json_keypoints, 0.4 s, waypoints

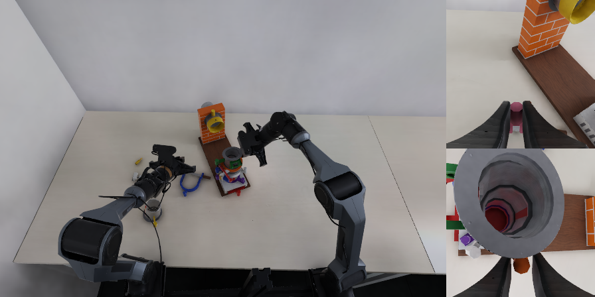R 398 -21 161, 8 48 -88, 90 35 27, 18. L 370 214 146, 77 -20 -60, -16 -98 12, 10. Camera -117 41 929, 57 2 -82, 3 -100 0
{"right": {"points": [388.9, -77.7, 266.1, 380.9, -27.2, 155.9, 415.0, -14.1, 165.9]}, "left": {"points": [276.8, 237.8, 217.9, 367.3, 199.0, 147.6, 372.2, 228.4, 144.1]}}

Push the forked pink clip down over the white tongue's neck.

{"right": {"points": [389.2, -77.6, 266.0, 381.8, -26.9, 155.9, 414.7, -14.2, 165.6]}, "left": {"points": [233.9, 191.8, 223.5, 321.3, 123.6, 176.5, 332.4, 140.2, 177.5]}}
